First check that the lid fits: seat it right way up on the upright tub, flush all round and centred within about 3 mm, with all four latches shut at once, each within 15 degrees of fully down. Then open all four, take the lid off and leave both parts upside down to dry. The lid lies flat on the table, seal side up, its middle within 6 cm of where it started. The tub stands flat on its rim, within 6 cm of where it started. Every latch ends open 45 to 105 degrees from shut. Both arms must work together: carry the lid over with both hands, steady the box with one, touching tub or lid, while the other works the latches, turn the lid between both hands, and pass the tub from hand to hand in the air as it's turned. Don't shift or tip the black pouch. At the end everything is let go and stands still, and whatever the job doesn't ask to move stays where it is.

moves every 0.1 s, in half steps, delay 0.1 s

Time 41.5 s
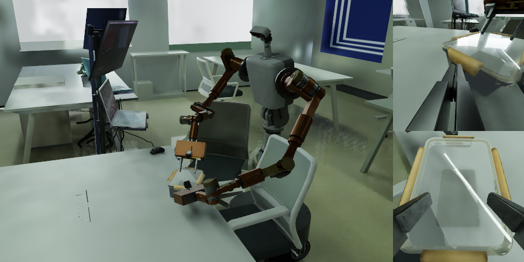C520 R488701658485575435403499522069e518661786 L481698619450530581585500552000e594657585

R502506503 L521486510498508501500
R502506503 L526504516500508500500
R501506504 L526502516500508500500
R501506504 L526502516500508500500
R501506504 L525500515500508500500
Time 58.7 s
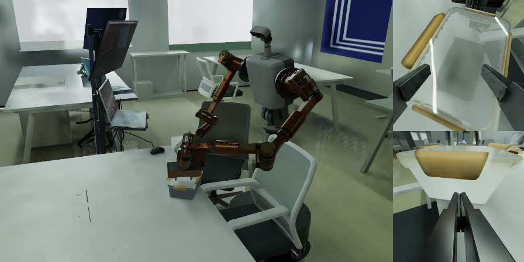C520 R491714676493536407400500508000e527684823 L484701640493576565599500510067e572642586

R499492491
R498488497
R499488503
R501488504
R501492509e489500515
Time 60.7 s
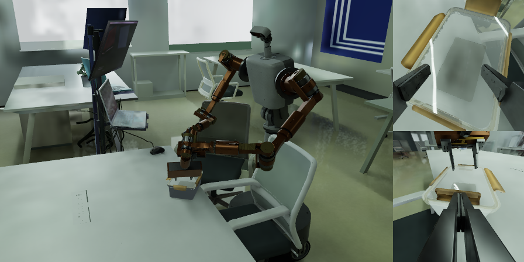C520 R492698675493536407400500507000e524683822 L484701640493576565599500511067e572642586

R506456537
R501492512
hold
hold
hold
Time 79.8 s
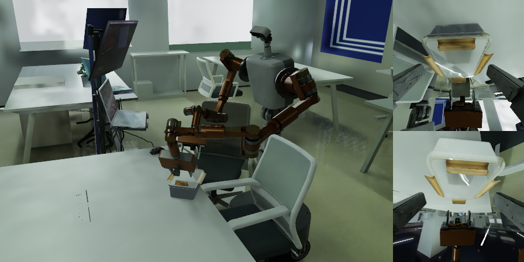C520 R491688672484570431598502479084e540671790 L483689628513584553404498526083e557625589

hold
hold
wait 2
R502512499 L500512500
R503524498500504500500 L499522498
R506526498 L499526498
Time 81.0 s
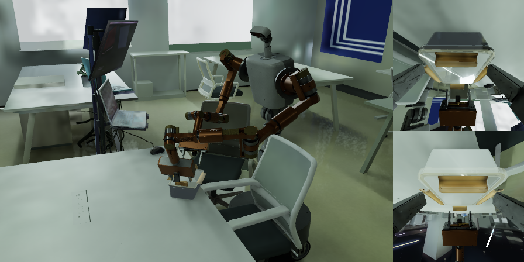C520 R492696671482571432597501475084e542673792 L482696627513584553403500524083e556627592

R501516502500502500474 L501518502500500500474
R500504500500502500474 L501504502500500500474
R502500499500500500490 L500500500500500500491
R500500500500500500494 L501500497500500500494
R500500500500500500495 L500500500500500500494
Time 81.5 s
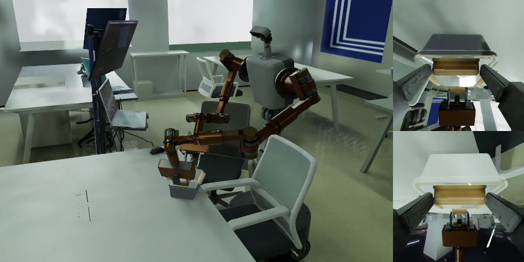C520 R492699671482571432597500475064e542673793 L482699627513583553403500524064e556628592

R500500500500500500495 L500500500500500500494
R498454501498500501505 L502454499501500502504
R498406501498498504500 L502408499502498503500
R495416503491492518500 L505418497510492515500
R492446506486486532500 L509448499517488525500
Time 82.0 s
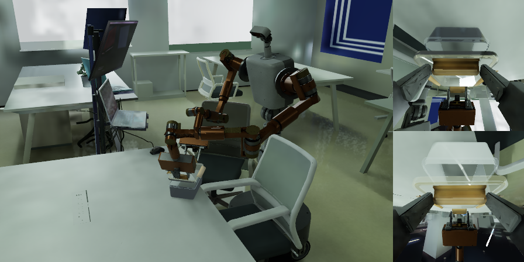C520 R492685672479568429597506477064e540673794 L482686627508582556403494522064e561627586

R494472509484484530500 L516470499519488524500
R492478510484482530500 L514476500519488524500
R492484513483480529500e459530567 L514482500517488525500
R490486514481480528500e442526577 L516486501516490523500
R489488515479478526500 L514486503516490520500
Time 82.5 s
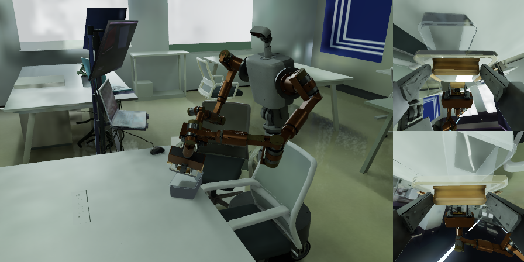C520 R490680674476551417595528489064e535679805 L485680627486573567404472510064e579631574

R489490515480478524500 L512486504516490520500
R487490514480476524500 L512490504516492520500
R487492514480476524500e423496571 L513492505516494520500
R490496510489488512500 L509496503509496513500
R490498510490488514500 L508498502508496512500
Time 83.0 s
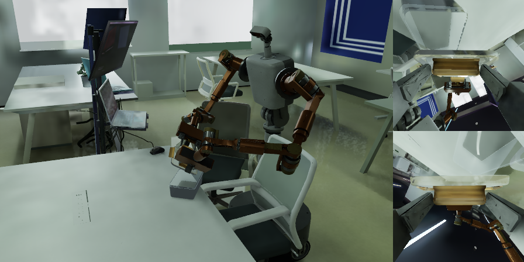C520 R488676677485530406589546500064e519681823 L488677629469558575411454499064e595637570

R491496508484480519500 L508494504510496518500
R491494508487486514500 L506494505509496513500
R490498510490488514500 L506496505507498514500
R491494508487484516500 L506496505507500517500
R490498510489484515500e456478521 L506496505509498516500
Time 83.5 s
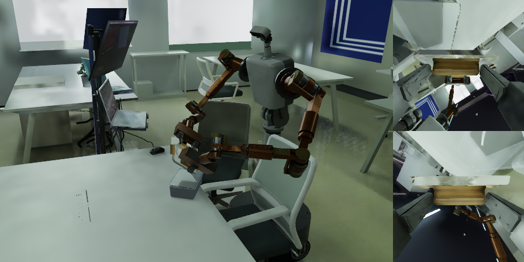C520 R487674678497515401581559506064e505677832 L490676629459547578420441493064e604643570

R488500508490486514500e494498509 L506496505507498514500
R492496506489488512500 L505498504506500513500
R495498506491488511500 L503498505505500514500
R497500507492490510500 L502498503504500512500
R498500504495494506500 L504500502503500505500
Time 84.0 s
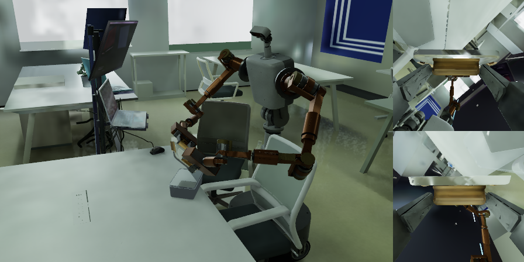C520 R484674681506508400573568509064e503676834 L491674631454537580428431490064e609648572

R499500503495494506500 L504498502503500505500
R499498503494492509500 L502498503502502510500
R498498504495492511500 L502498503502502510500
R498498504494492509500 L502498503503500508500
R496500505494494509500e515506487 L501498502503500508500
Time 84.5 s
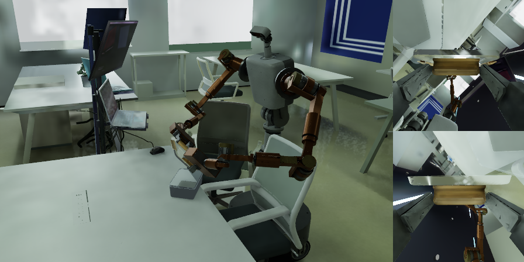C520 R483673682513503401566574510064e506677832 L491673632451531582434425489064e611651574

R497498502496494508500 L501500502503500508500
R498500501497496507500 L501498502502500506500
R499500503496496505500 L501498502502502506500
R498498504496494508500 L499498503503502508500
R498498504496494508500 L499498503503502508500
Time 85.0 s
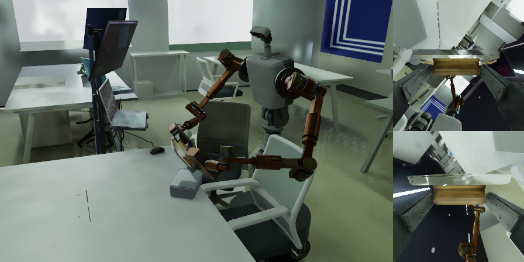C520 R483673682516500401562578511064e507677830 L492673633451527583439421489064e612654576

R498498504496494508500 L499498503501502509500
R499500503496494508500 L499498503501502509500
R497500502496494508500 L502498503503502508500
R497498502496494508500 L502498503503502508500
R498498501496496505500e506500488
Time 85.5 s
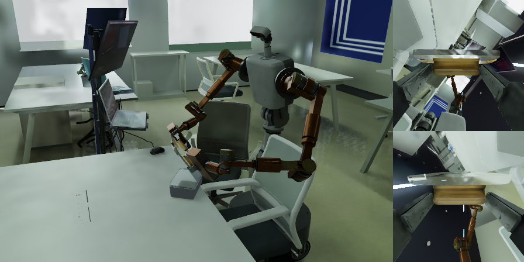C520 R482673683522498402556582511064e507677828 L492673634451522584446417489064e612657578

Re509502492
hold
hold
hold
R497498507493490515500 L499498503500504514500
R494496512488482528500 L500496507502510530500
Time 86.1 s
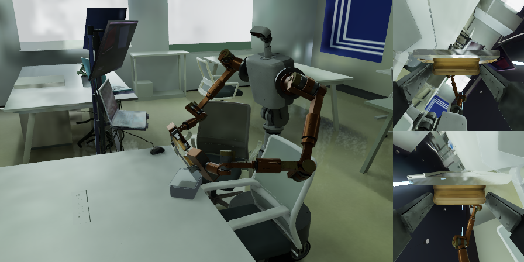C520 R482672683525496403553584510064e507676826 L492673634450520585449415490064e611658580

R492494510486482532500 L498496511502512535500
R491496511486484532500 L498496511500514534500
R492496513487486534500 L495494511498516536500
R492496513490486534500 L492496510498516536500
R491498511490486534500 L492498510497514534500
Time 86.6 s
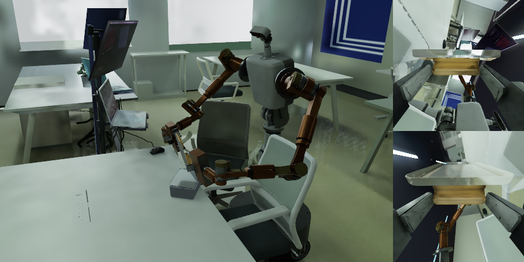C520 R481672687542495409521598504064e500670820 L492672636458505591480402496064e604663587

R491498511490486534500e481476472 L492496510495514535500
R491498511491486536500e483476475 L494498512492516535500
R491500511491486536500 L491498511492516535500
R489502512492488535500 L489500512491516533500
R486502515492488535500 L489502512490518534500
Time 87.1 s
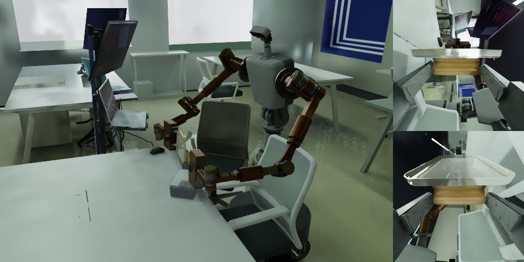C520 R478672690552502415492600498064e494664816 L490672638470500595509400503064e592663592

R487504516494488533500 L487502514488520532500
R487502516494488533500 L486502515487518531500
R485506517495488535500 L486502515486518532500
R484506519495488535500e485482493 L486504515484520530500
R484506519496490532500e489486495 L484504516483520529500
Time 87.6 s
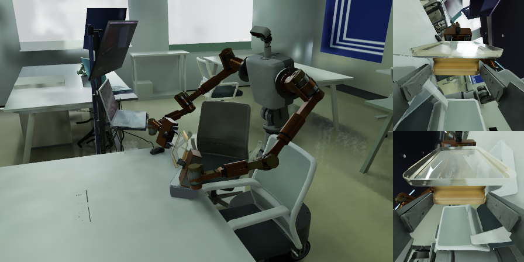C520 R475674694559516421462592490064e488658815 L487674642486505599539409510064e576657596

R484506519496490532500 L484504519481518528500
R485510520498490533500 L484506519479518529500
R482510520498490533500 L484506519478518528500
R480510521500490532500 L484508519478518525500
R482510523500490532500 L484508519478518525500
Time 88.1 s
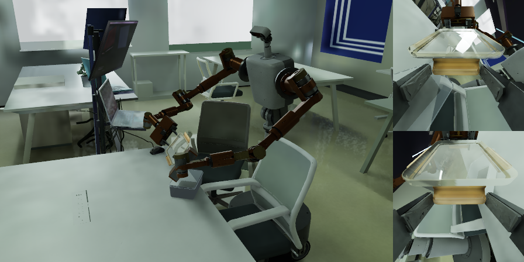C520 R470677700559534426436575483064e483654816 L483676647500524597566427518064e563648600

R490506514501494519500 L489504512486510515500
R489506512501494519500 L489504512485508513500
R485510517501492526500 L487508516479512519500
R489506512501494519500 L492506513483510514500
R487508516503492518500 L489506512483508514500
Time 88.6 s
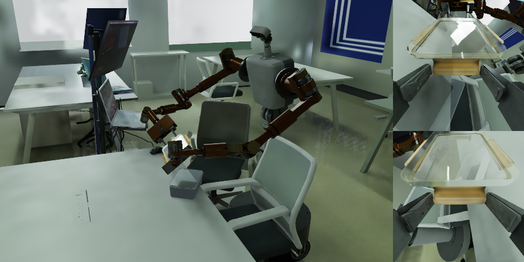C520 R467679704556545430424562479064e482653818 L480678651505538592577440521064e559645602

R484510519504490524500 L487510516478510518500
R489508515502494520500 L490508514483508514500
R489508515502494520500 L491508516482506513500
R485510517505490525500 L488510518477506516500
R485508517505492521500 L491510516480506514500
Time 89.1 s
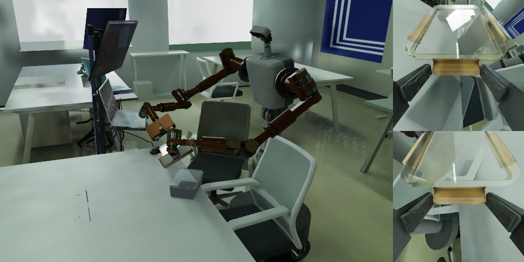C520 R463682708550557435415547476064e482653818 L478680655505554584586455524064e557644603

R484508516505492518500 L494510516482504513500
R484512519508490521500 L491512518477502513500
R484512519506490523500 L492512520476502512500
R482510520506492520500 L492510520480502509500
R482510520505492518500 L493510522482500510500
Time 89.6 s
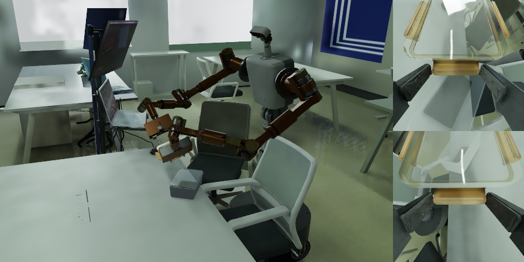C520 R458685714542571443409530471064e481652817 L475683661500571570591472529064e558645603

R482510520505490518500 L494510523481498508500
R482510520506490515500 L493512522483498507500
R484510519505492514500 L493512522486496507500
R484512519505492514500 L494512523486496507500
R483512521505492514500 L496514522486496505500
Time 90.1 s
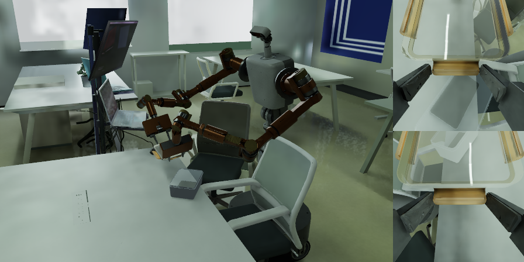C520 R454687718536578449408520466064e482651816 L473685666493580560592482534064e558646604

R483512521502492513500 L494514523487496506500
R482514520502492513500 L494514523487496506500
R489508512501494509500e507506495 L497510517492496503500
R491510511500494507500e510508493 L497510514495496503500
R487514514500494507500 L496514519493496505500
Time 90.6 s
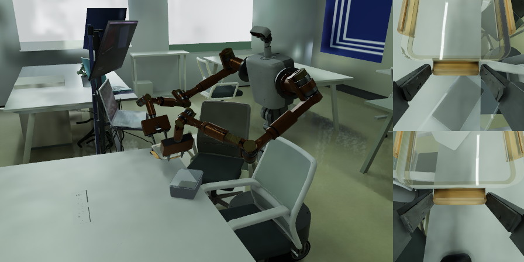C520 R449690723530583453409510461064e481652819 L472688672486585551591491539064e558648607

R485518517500494507500 L496518522493494505500
R485518517498494508500 L495518521493494505500
R485516517498494508500 L495518521493494505500
R485516517500494507500e508508502 L496518522493494505500
R485516517500494507500e510510498 L496518522493494505500
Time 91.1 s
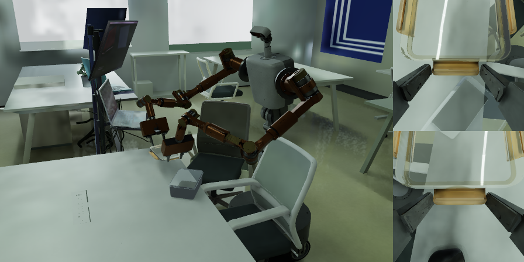C520 R446694727526585454410504456064e482654821 L470692678480587546590497544064e559650609

R492512513501496504500 L497512514495496503500
R492514513499496503500 L499514513
R489518512 L497520517500496500500
R489520515500494500500 L495522518
R489520515500494500500 L495522518499494498500
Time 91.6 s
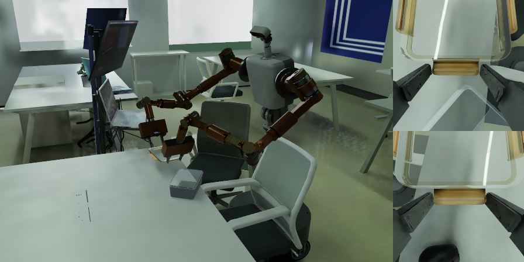C520 R443699731525586455412501453064e483655821 L470697682477588543588500547064e559652612

R489520515500494500500e505504497 L495520518
R489520515e507504493 L496520519500496500500
R490522514498496501500 L496522519500494500500
R490520514498494501500 L495522518
R492522513 L496524515
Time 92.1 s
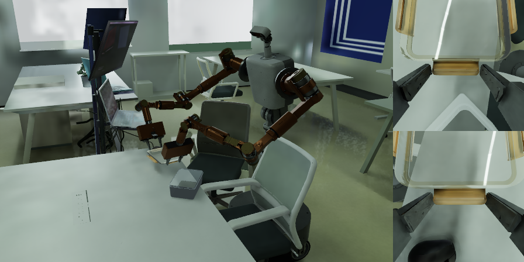C520 R440704735527586456414501449064e483655821 L468702687476588541586500550064e559654617

R494524509 L496526512
R496526508 L497526509500498500500
R497526509 L496526508
R497526509 L497528509
R495526511 L497528509
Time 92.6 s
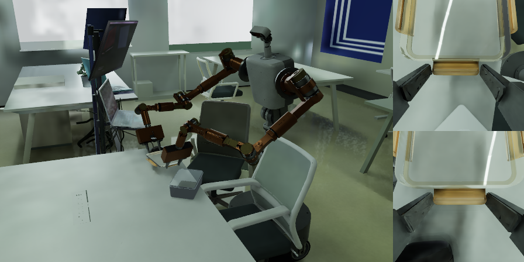C520 R438710738527586456414501449064e483656822 L467708690475588541586500551064e559656620

R495526511e509504492 L497528509
R496526508e509504489 L497526509
R498526504 L498526508
R498526504 L498528504
R499528503 L499528503
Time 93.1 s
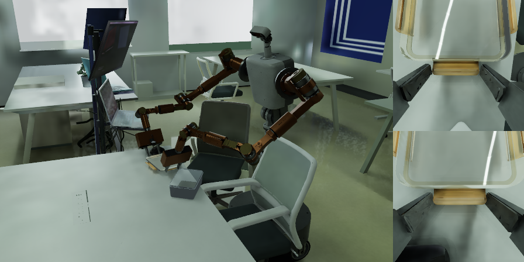C520 R437717740527586456415501448064e484656822 L466715692475588541586500552064e559658623

R499526503 L499526503
R499514503500498500521 L500516500500498500520
R500504500500498500521 L500504500500498500520
R500500500502500499507 L500500500498502501507
hold
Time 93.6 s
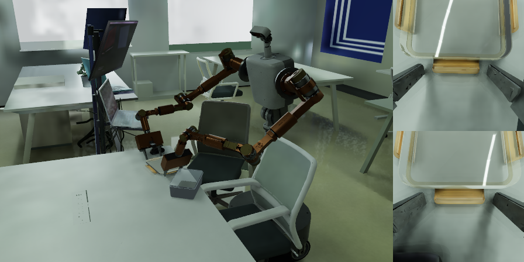C520 R436720740528586456415500447085e484656822 L466720692475588541584499554084e560659624

hold
hold
R497466507 L505466494
R492430513 L510430486
R494408509 L504406488
R496396505 L499396496
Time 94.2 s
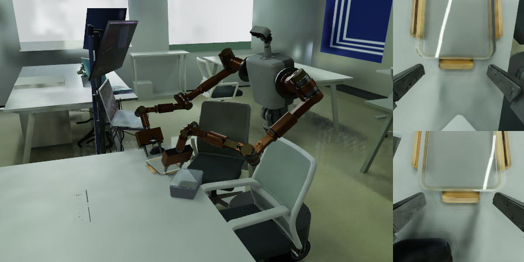C520 R436712741528586457415501447085e483656822 L467711691475588540585500553084e559657622

R498438501e497494492 L497436499
R499484498e505500489 L497482499
hold
hold
hold
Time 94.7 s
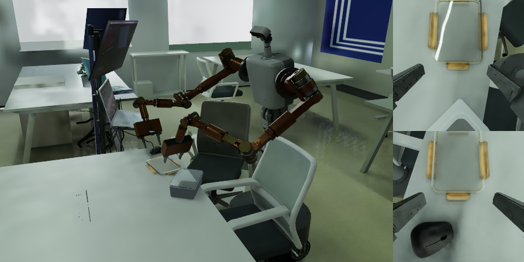C520 R435701742527586457415500447085e483655822 L467699691474588541585500553084e556653619

hold
R516484491496510501500 L503480486493514497500
R530468484491518501500 L506458474484528494500
R539466483490520500500 L503444469482532495500
R537466484490520500500 L503444469482532495500
R537464484490520500500 L504446468481532494500
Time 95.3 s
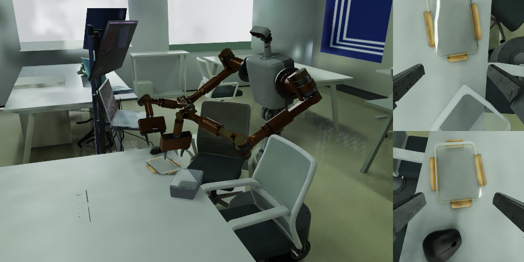C520 R442694738520583448408497460085e490662824 L469691685487593534595502532084e549643618

R537464484491522501500 L504444468482532495500
R538466481491522501500 L503444469482532495500
R538466481490520500500 L503446469481532494500
R536464482490520500500 L503444469479532495500
R536464482491520501500 L504444468481534496500
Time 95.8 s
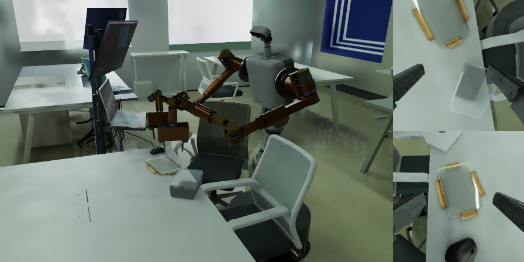C520 R451685734510578439403495477085e499670825 L470679676499598520600500505084e540629619

R538464481491520501500e549526483 L504446468482534495500
R539464483490522500500e552524481 L504446468481532494500
R539464483490522500500 L504446471481532494500
R536464482491520501500 L504446471482532495500
R521480488494512502500 L502468482489518498500
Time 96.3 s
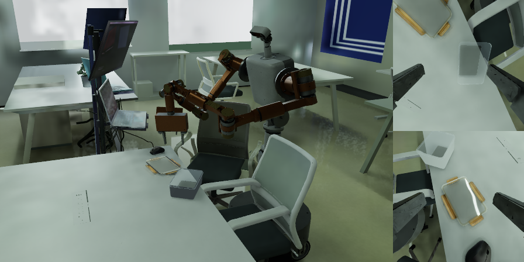C520 R461674729495572431400493499085e511676822 L472664667508600500596492472084e534616622

R508496497 L499490496
hold
hold
hold
R502504489501500497500e498498494
R513512452501504494500e504496481
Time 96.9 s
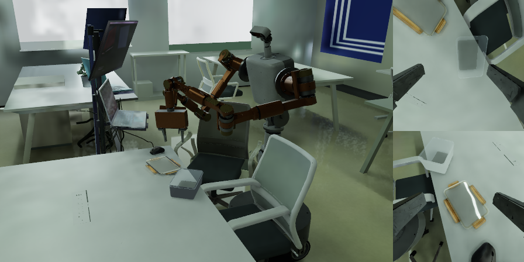C520 R463673728494571430400493501085e515677819 L472662666508600498595492469084e533613623

R528524410500510493500e509494464
R549534371500514493500e516492450
R565544348500516493500e521488439
R582546334499516496500e525482431
R596546333498516501500e526480429
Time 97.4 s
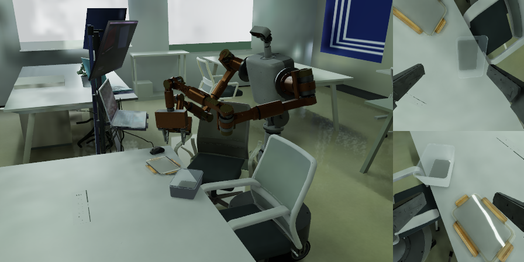C520 R473682699490572431401499514085e518675810 L472662666508600498595492469084e533613623

R604542341496514505500e528478432
R603538358493510507500e529476436
R598530378490506510500e527478445
R587522401490502510500e522480455
R567514429491500508500e517484464
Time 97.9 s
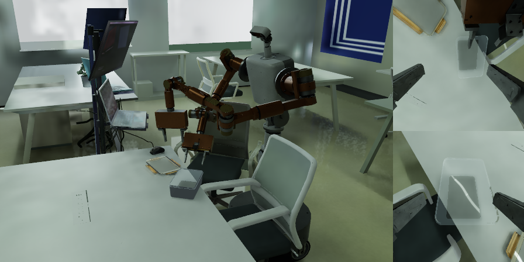C520 R498692662479567429403496525085e524670794 L472662666508600498595492469084e533613623

R540508460495500506500e510490479
R514502485e503496491
hold
hold
hold
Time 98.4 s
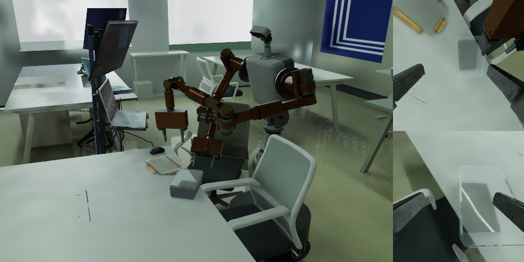C520 R507694654477564426403493524085e527668790 L472662666508600498595492469084e533613623

hold
R497530502502502499462
R491560504502502499462
R491558504500502500481
R495550503500502500479
R501550502500500500480
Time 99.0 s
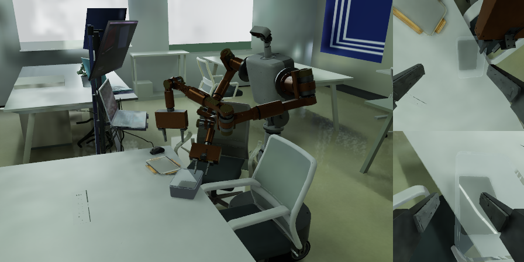C520 R504704654476564427404493526038e528669791 L472662666508600498595492469084e533613623

R501540502502500499480
R500526500502500499485e492500503
R500510500500500500477e490498502
R500502500498500501481
hold
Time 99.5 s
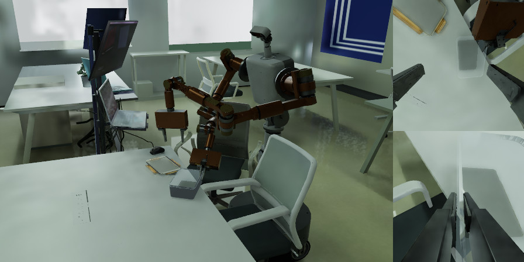C520 R505710654476564427404493526006e527670792 L472662666508600498595492469084e533613623

hold
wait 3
R497454502499500491496
R495406506497500485496
R488406511491500477496
R485426513490500468496
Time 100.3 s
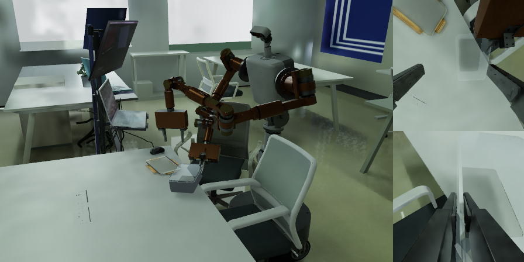C520 R504699656482565426403503526006e525669793 L472662666508600498595492469084e533613623

R480446516489502464496
R481456518489502464496
R479462519488500465496
R478468520488500465496
R476474519489500464496
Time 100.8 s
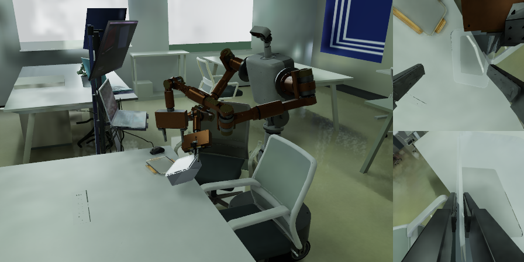C520 R499685661504558419412540525006e518669797 L472662666508600498595492469084e533613623

R476476519489500464496e476500519
R475478520489502464496e479502519
R473480521489502464496
R473480521487500463496
R473482521487500463496
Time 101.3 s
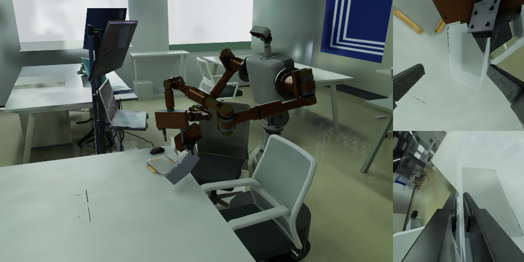C520 R493680665520547414429567521006e514669801 L472662666508600498595492469084e533613623

R470486521489502464496
R470488521489502464496
R470488521488500465496
R470490521487500463496
R469492522488502462496
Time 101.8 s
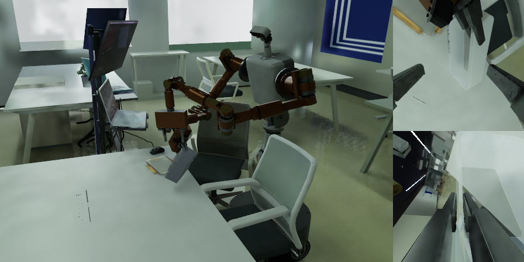C520 R485676671533526409459591512006e513669802 L472662666508600498595492469084e533613623

R469492522489502464496
R482496513494500480496
R485498510493500483496
R482496513491500477496
R482498513494500477496e486496505
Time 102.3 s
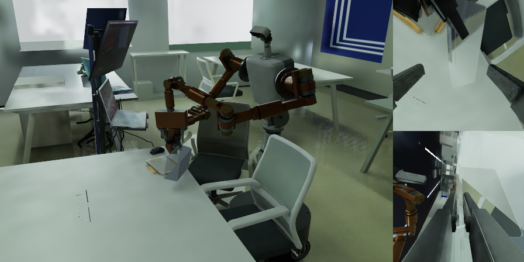C520 R479676675536513408481598506006e512668802 L472662666508600498595492469084e533613623

R490498507496500488496e490498507
R492496506496500491496
R490500507495500489496
R490500507495500489496
R490500507498500490496
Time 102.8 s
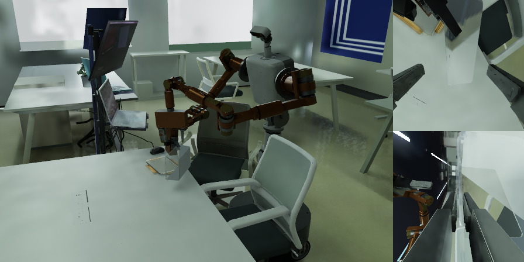C520 R477676677537504407494600502006e510667802 L472662666508600498595492469084e533613623

R492500506498500490496
R492498506495502489496
R493498505497502492496
hold
hold
